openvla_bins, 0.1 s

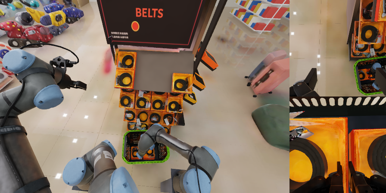R -15 722 1497, 0 82 57, -100 2 -4, 11. L -381 -48 645, 1 19 98, 100 9 -3, 88. Camera 1777, 1 -64 -77

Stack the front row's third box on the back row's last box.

128 128 128 128 128 128 0 128 128 128 128 128 128 255
